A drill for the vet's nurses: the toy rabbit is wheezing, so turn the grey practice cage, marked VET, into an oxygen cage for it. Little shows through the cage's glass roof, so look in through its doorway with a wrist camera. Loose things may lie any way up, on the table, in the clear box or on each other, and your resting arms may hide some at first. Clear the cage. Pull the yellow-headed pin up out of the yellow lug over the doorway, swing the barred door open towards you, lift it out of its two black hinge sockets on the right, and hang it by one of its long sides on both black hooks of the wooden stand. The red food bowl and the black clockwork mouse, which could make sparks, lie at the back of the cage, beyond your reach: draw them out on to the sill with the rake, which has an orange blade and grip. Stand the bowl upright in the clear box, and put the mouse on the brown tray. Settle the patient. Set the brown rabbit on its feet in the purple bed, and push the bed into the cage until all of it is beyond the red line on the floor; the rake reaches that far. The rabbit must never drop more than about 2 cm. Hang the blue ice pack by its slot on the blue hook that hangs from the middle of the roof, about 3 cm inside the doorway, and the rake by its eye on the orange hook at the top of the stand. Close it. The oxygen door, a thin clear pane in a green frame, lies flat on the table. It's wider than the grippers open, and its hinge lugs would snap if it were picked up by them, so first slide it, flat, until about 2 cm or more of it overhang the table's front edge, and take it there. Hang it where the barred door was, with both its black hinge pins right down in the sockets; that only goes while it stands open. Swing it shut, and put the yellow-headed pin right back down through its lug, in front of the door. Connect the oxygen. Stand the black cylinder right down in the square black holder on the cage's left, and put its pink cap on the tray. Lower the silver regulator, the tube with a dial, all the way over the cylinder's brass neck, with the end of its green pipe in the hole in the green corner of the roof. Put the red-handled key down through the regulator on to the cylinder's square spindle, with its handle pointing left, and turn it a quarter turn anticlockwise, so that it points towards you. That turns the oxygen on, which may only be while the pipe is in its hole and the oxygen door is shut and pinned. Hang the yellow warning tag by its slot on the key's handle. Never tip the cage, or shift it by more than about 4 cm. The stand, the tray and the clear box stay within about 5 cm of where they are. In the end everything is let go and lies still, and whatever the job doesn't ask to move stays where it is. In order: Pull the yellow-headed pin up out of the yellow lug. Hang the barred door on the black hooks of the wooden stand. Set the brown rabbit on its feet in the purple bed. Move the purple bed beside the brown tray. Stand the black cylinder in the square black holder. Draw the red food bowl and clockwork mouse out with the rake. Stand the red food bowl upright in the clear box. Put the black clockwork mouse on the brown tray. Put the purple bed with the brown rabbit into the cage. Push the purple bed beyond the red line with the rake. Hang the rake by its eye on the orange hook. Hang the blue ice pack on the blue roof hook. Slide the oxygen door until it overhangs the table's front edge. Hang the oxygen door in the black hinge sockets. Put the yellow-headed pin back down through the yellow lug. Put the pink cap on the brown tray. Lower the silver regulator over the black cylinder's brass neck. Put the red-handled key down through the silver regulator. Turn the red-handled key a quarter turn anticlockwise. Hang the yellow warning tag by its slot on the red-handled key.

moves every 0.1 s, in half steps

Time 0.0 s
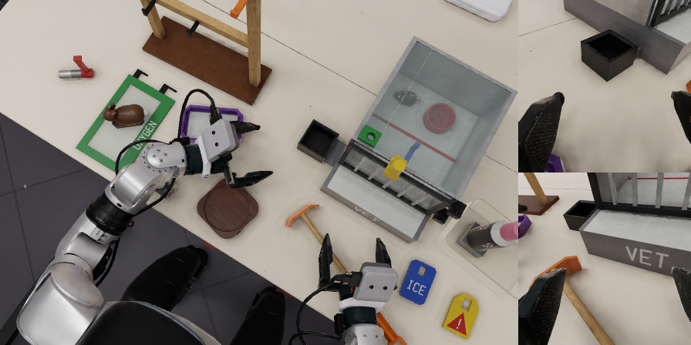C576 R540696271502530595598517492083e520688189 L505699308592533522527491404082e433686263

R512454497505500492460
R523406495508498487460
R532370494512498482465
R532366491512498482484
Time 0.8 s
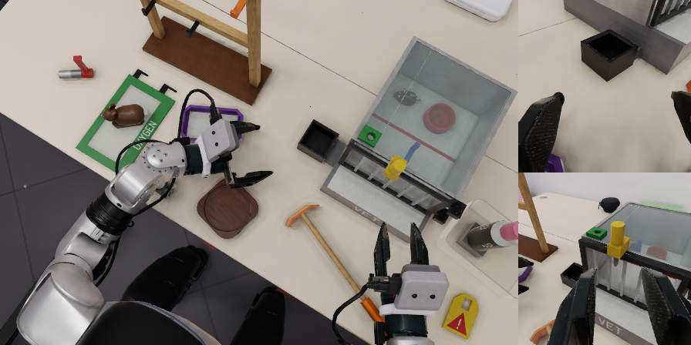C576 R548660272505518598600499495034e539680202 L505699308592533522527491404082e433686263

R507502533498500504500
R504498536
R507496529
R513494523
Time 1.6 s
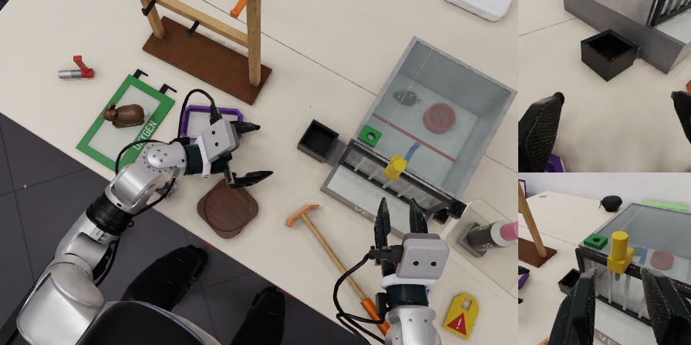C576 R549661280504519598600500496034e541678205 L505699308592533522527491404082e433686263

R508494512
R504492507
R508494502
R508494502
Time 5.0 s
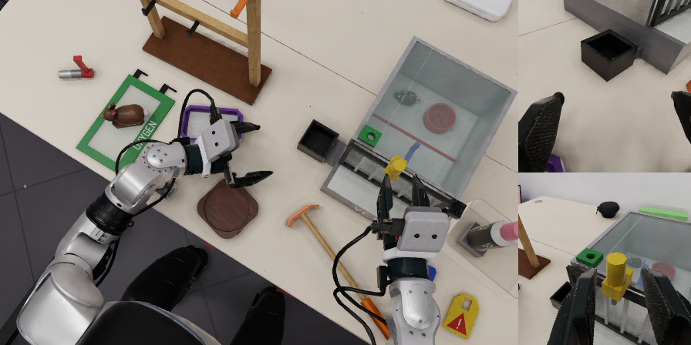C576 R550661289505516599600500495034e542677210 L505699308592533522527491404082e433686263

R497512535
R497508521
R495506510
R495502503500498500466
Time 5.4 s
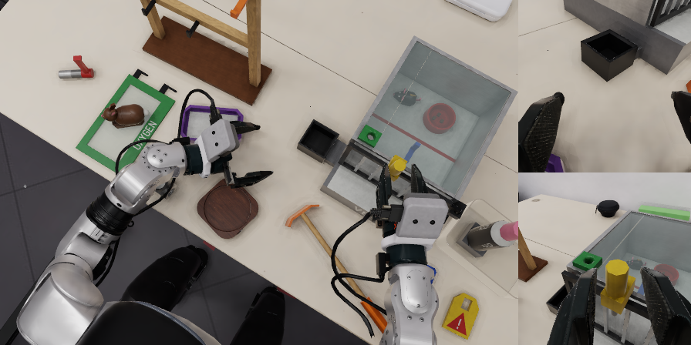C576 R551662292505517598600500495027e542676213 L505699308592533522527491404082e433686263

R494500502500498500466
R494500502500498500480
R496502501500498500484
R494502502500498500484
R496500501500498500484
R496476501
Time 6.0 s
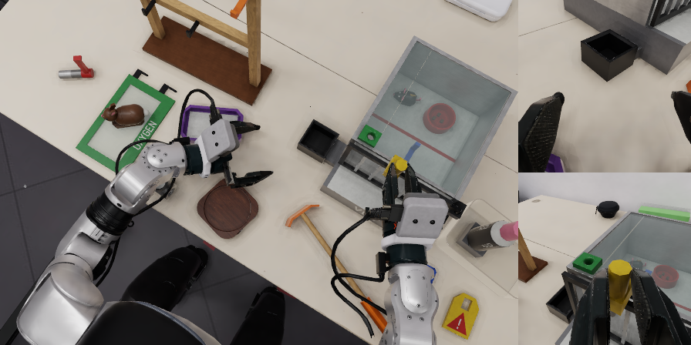C576 R551661292505517598600499495017e543675213 L505699308592533522527491404082e433686263

R496452501
R494434499
R496432498
R489454512
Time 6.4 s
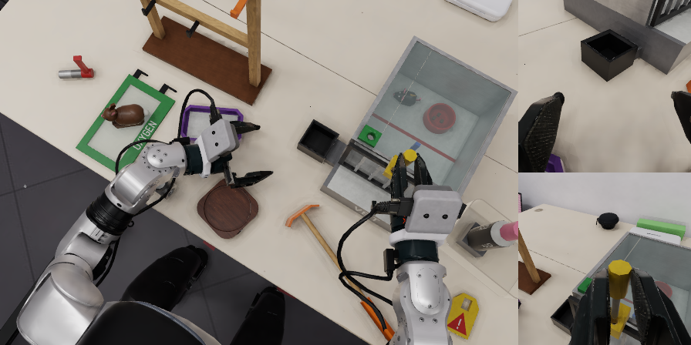C576 R550649293505515599600499495017e545670220 L505699308592533522527491404082e433686263

R483476525
R476502540
R472516542
R476520540
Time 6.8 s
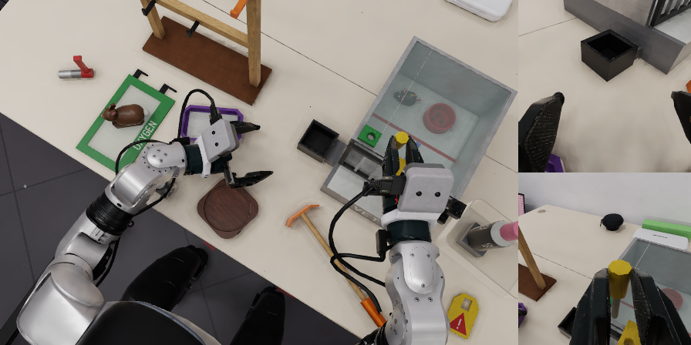C576 R547649299504517598600501495017e544668225 L505699308592533522527491404082e433686263

R486510526e499498506
R487508520e501498502
R484506520
R478508521
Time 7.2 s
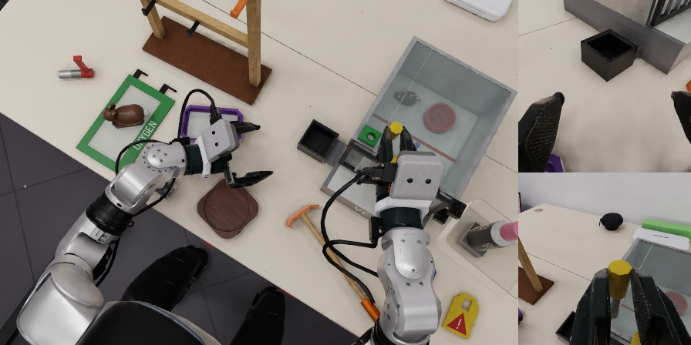C576 R546651302505517598600500495017e543668226 L505699308592533522527491404082e433686263

R482508519
R488504518
R487504516
R487504516
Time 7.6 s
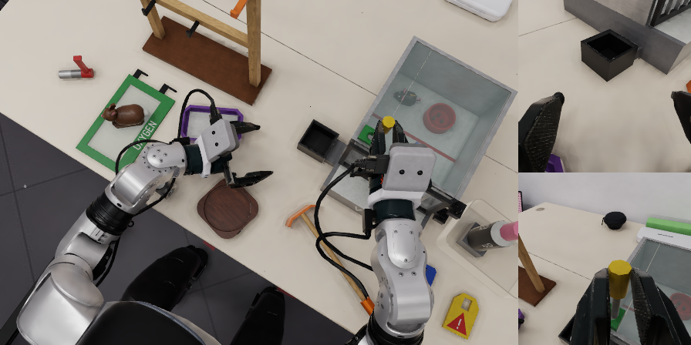C576 R544652305505518598600500495017e542668227 L505699308592533522527491404082e433686263

R487500513
R491498508
R493496504
R492496503
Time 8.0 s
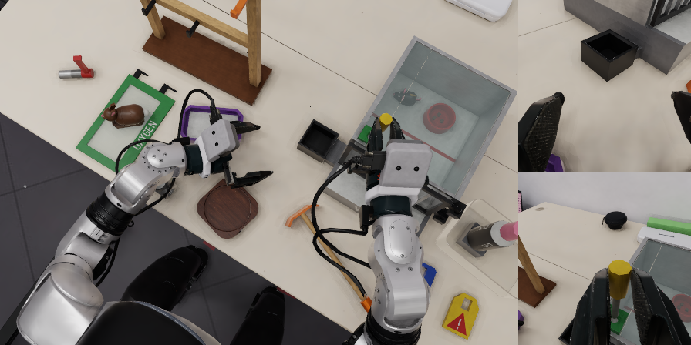C576 R544653306505518598600500495017e542668228 L505699308592533522527491404082e433686263

R492496503
R492496503
R492496503
R492496503
R496496501
R498496501
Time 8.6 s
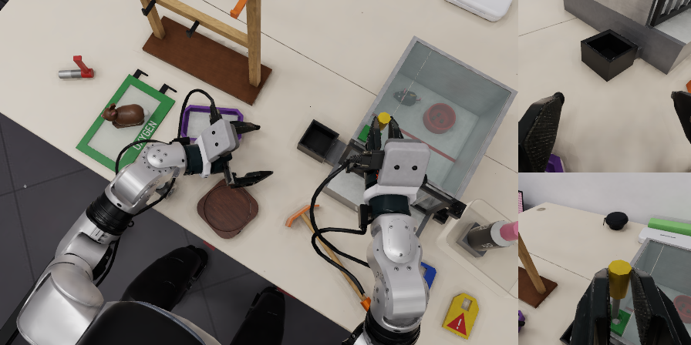C576 R543653306505518598600500495017e542668228 L505699308592533522527491404082e433686263

hold
hold
hold
hold
R499500498504500499490
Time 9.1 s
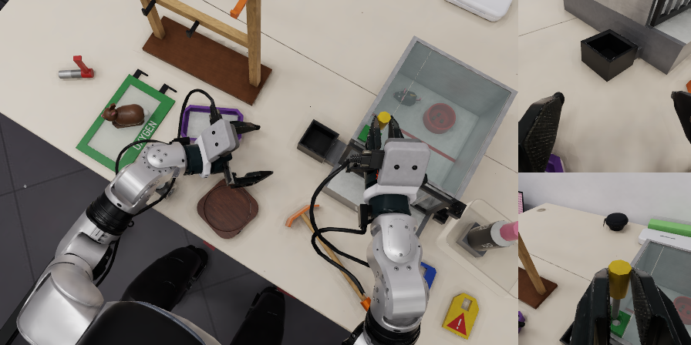C576 R543652306505517598600500495017e542669228 L505699308592533522527491404082e433686263

R498502494508500497490
R498502494508500497490
R498500497
R499504498
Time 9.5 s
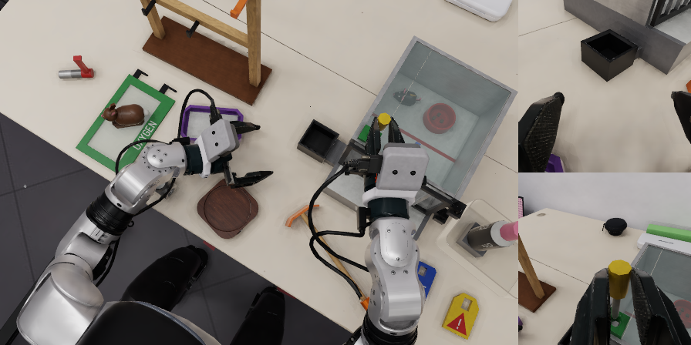C576 R543652306505513599600499495017e541670227 L505699308592533522527491404082e433686263

R499514498
R501516497
R500516500
R500518500
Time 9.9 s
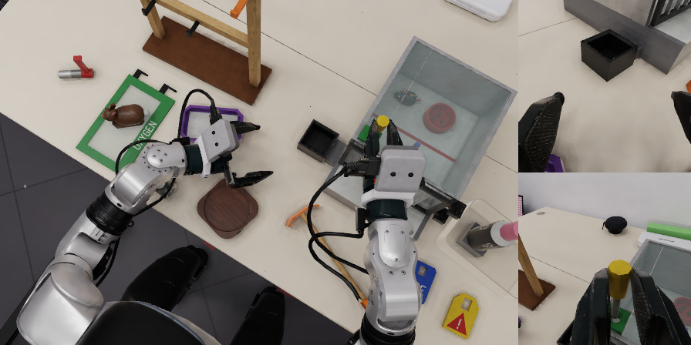C576 R543655306505513599600499495017e541671225 L505699308592533522527491404082e433686263

R500518500
R499518498
R499518498
R499518498
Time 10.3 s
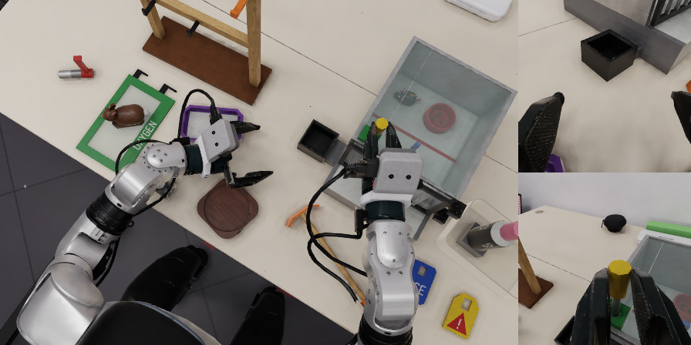C576 R544657306506513599600498495017e541673224 L505699308592533522527491404082e433686263

R497518499
R497520499
R499520498
R499520498
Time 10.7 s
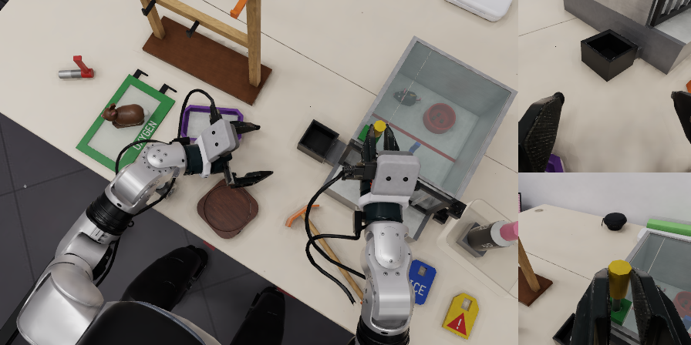C576 R543659306505513599600498495017e540674223 L505699308592533522527491404082e433686263

R499520498
R499520498
R500522500
R500524500
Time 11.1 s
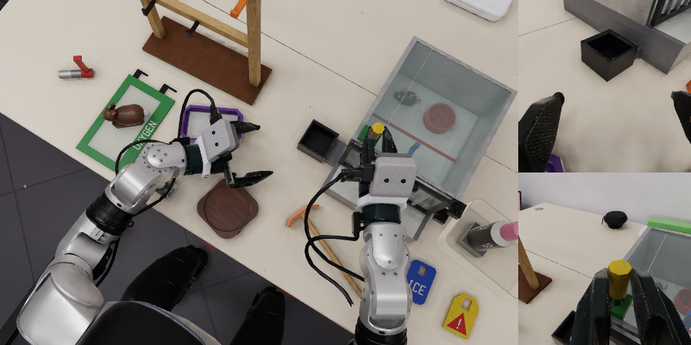C576 R543662306505513599600498495017e540675222 L505699308592533522527491404082e433686263

R500522500
R499512498
R497506499
R497504499498498501514
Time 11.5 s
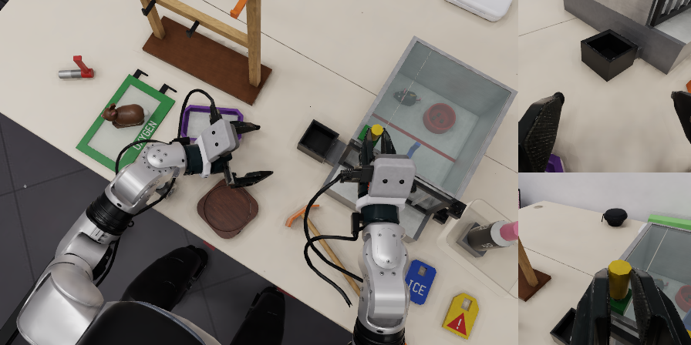C576 R543664306505513599600498495017e539676221 L505699308592533522527491404082e433686263

R499504498498498501513
R499504498498500501511
R499504498
R499504498
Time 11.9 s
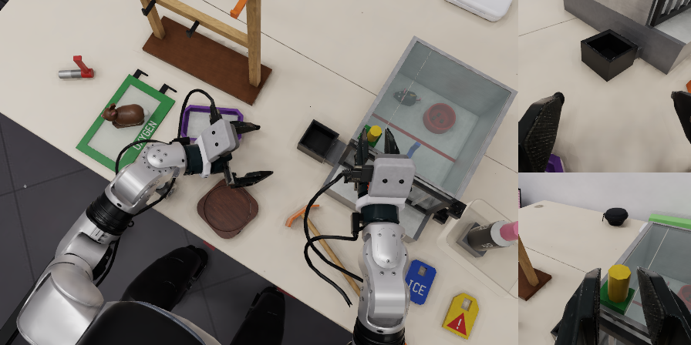C576 R543664306505513599600498495028e539676221 L505699308592533522527491404082e433686263

R499504498
R499504498
R499502498
R499504498
R498504497
R499502498
R497502499
R499504498
R499504498
R499504498
R499504498
R499504498
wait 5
R498498487 L490486511502492499500
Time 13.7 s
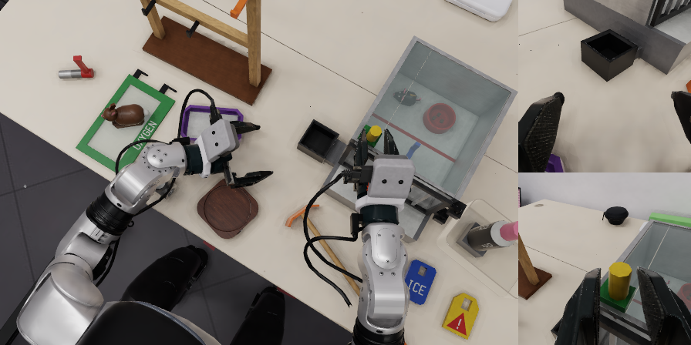C576 R543665305505514599600498495028e539676221 L505699308591534522527491404082e433686263

R498496475 L482472524503484498500
R498494468 L474460534505478497500
R500492467 L472456535505476497500
R503488465502502499488 L469460530503476498500
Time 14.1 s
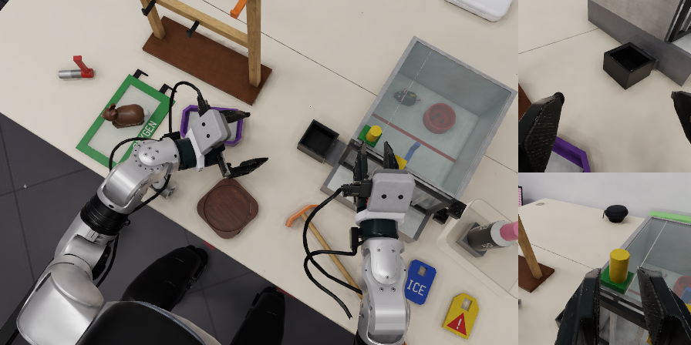C576 R543664300505514599600498495026e540678217 L501693313588532534538494408082e432686263

R508484461503506501487 L467462526504476499500
R511482459504510499492 L465464523503478498500
R513482458504512499500 L465464523505478497500
R525478458506520498500 L448466512505472497500
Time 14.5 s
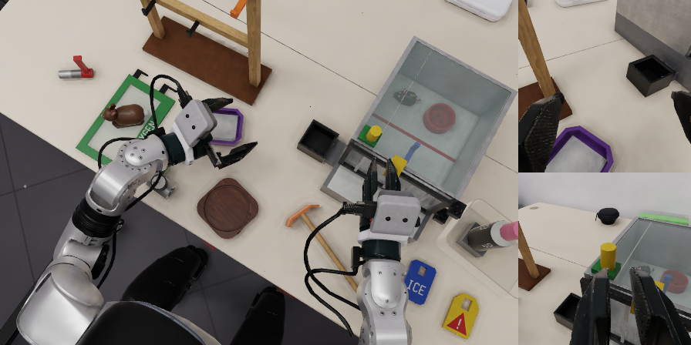C576 R545661293511512599599498489017e539679213 L495687317583530547550496414082e432686262

R535476458506528498500 L432468502507466496500
R531480468506526498500 L437472498506470498500
R530500469507524500500 L435472492508472497500
R534518468507526500500 L429478487508470497500
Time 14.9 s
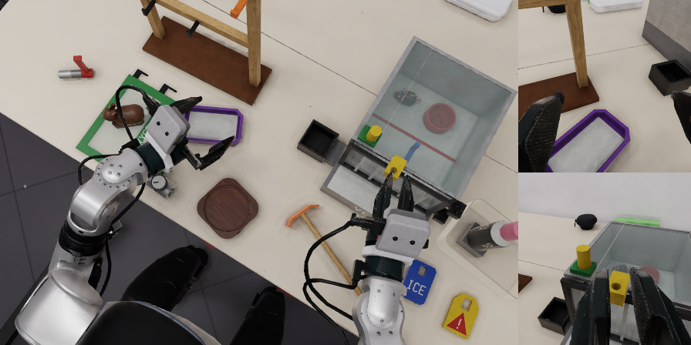C576 R550660287526508596597499474017e537681210 L483683316573527562565498424082e429688256

R537520469509528499500 L426482482508470497500
R536532471509528496500 L455482489506482498500
R529550474508524497500 L481488496504494499500
R525556476507522496500 L496498498
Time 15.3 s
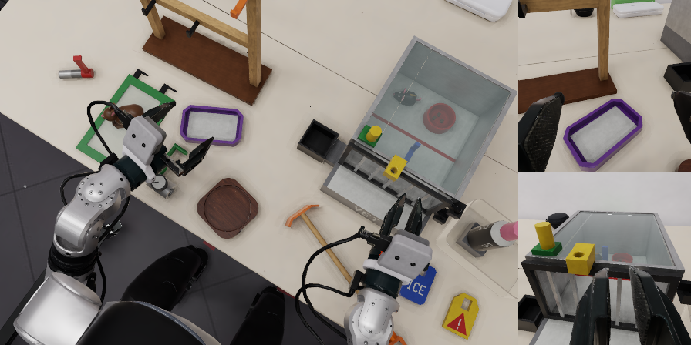C576 R556668281542505591591500458017e531686202 L476681315567524571573499432082e428689250

R516534487507514496500
R511528491507510496500
R511528491505508497500
R510534489503508498500 Le487494502
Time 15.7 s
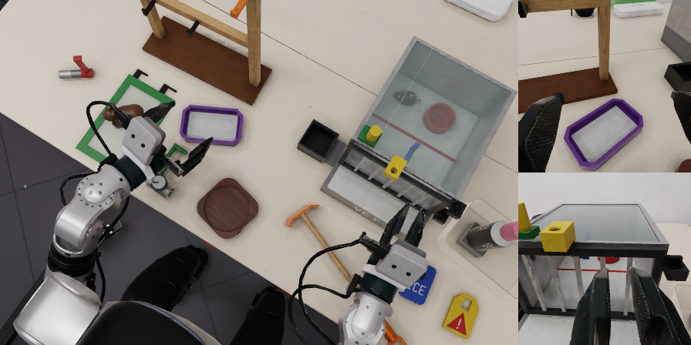C576 R559674279548502588588500452017e526688198 L475681315566524571573499432082e427689250

R507528493501508497500 Le485494503
R504522495501506497500
R504520495502504499500 L503504498
R503520493502504499500 L502504499
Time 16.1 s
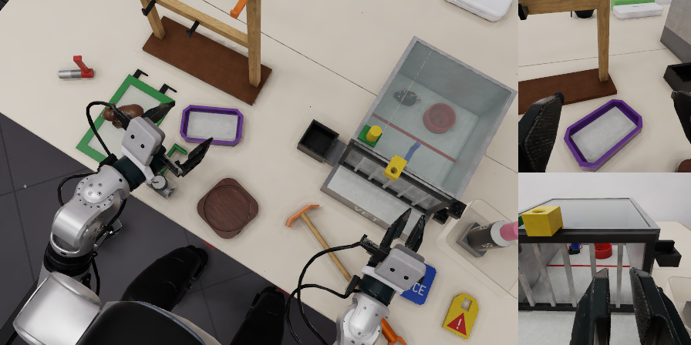C576 R561677278552500585585500448017e524689196 L476680314567524571573499431082e426688250

R501520494 L502504499
R499518496499504498500
R501516497
R499512498
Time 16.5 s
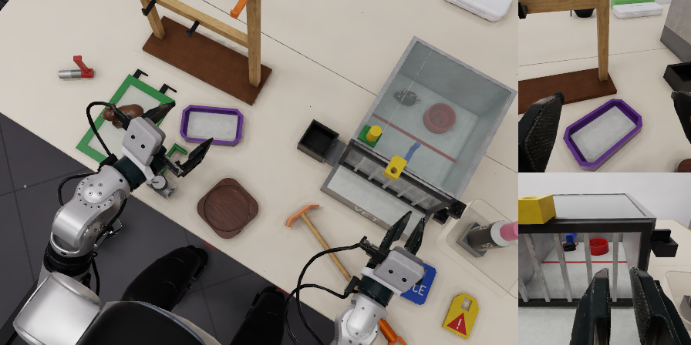C576 R561679277554500584584500446017e522689195 L476680314567524571573499431082e425688250

R499508498 Le491496504
R494506499 Le491496504
R494506499
R496504501
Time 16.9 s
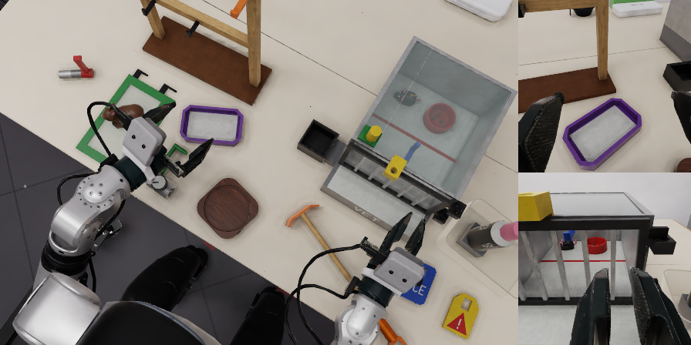C576 R562680277554500584584500446017e522689195 L476681314567524570573499431082e424688250

R496504501
R496504501
R496504501
R496504501
R496504501
R496504501
R496504501
R496504501
R496502501
hold
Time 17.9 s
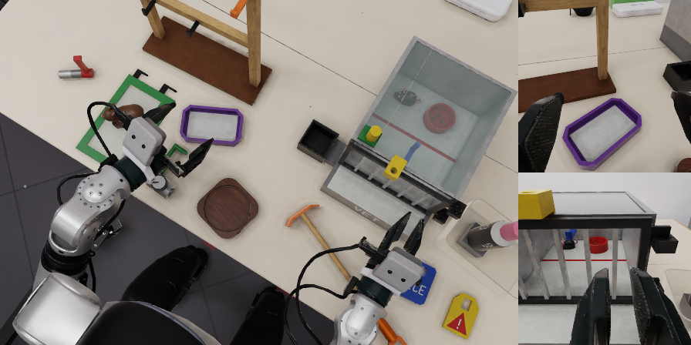C576 R561680277554500584584499446017e522690195 L476681314567524570573499431082e424688250

hold
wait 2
R510500515503502501500
R520500530
R526502540
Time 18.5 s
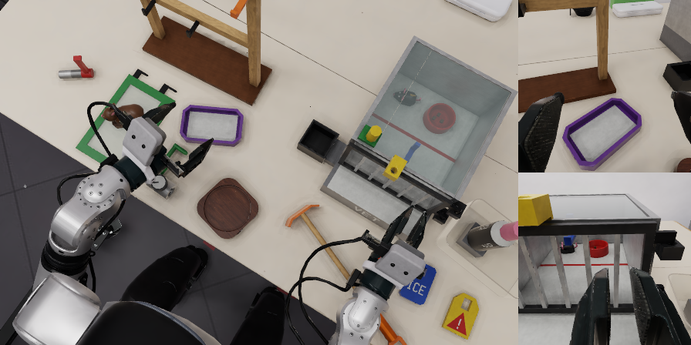C576 R563680280554499584584500446017e523690198 L476681314567524570573499431082e424688250

R525504539
R522504533
R519504528
R511502517
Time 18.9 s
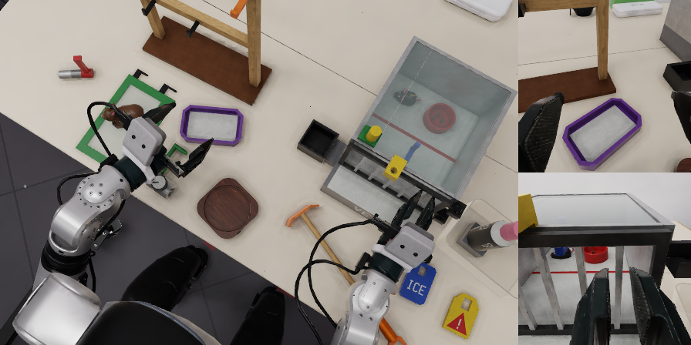C576 R566681285554500584584500446017e526689204 L476681314567524570573499431082e424688250

R505500508
R502496503500500500483
R501494504502500499483
R501494502502500499495
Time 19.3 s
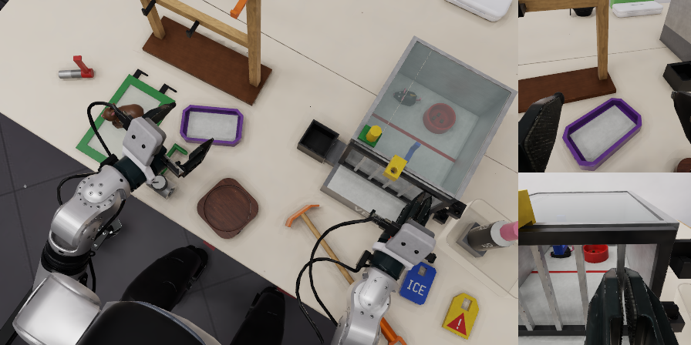C576 R567681286554500584584500446005e526689204 L476681314567524570573499431082e424688250

R501494502
R501494502
R501494502
R496494498502484499496
R493494493502468499496
R491494487502456499496
R493492486503454501496
